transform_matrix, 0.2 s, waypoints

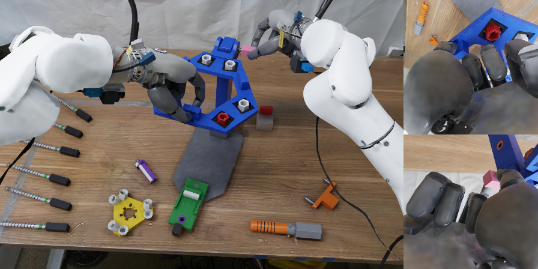R 659 -73 317, 15 48 -87, -95 32 1, 16, tips -27 -154 232, -25 -177 234, -7 -141 131, 15 -145 126, 32 -144 124. L 458 48 330, -8 -24 -97, 96 -29 -1, 12, tips -44 150 234, -45 170 235, -18 134 146, 1 139 144, 16 150 121. Camera 2 10 853, 61 3 -79, 5 -100 1
right matrix: -0.277 -0.949 0.151 0.659 -0.820 0.316 0.477 -0.073 -0.500 0.008 -0.866 0.317; gripper: 0.016; thumb: -0.027 -0.154 0.232; index: -0.025 -0.177 0.234; middle: -0.007 -0.141 0.131; ring: 0.015 -0.145 0.126; little: 0.032 -0.144 0.124
left matrix: 0.282 0.956 -0.083 0.458 0.926 -0.293 -0.236 0.048 -0.250 -0.010 -0.968 0.330; gripper: 0.012; thumb: -0.044 0.150 0.234; index: -0.045 0.170 0.235; middle: -0.018 0.134 0.146; ring: 0.001 0.139 0.144; little: 0.016 0.150 0.121

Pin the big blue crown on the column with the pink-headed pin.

right matrix: -0.274 -0.950 0.152 0.661 -0.821 0.313 0.477 -0.065 -0.500 0.005 -0.866 0.318; gripper: 0.000; index: -0.025 -0.177 0.233
left matrix: 0.280 0.956 -0.081 0.458 0.927 -0.292 -0.236 0.048 -0.250 -0.009 -0.968 0.330; gripper: 0.000
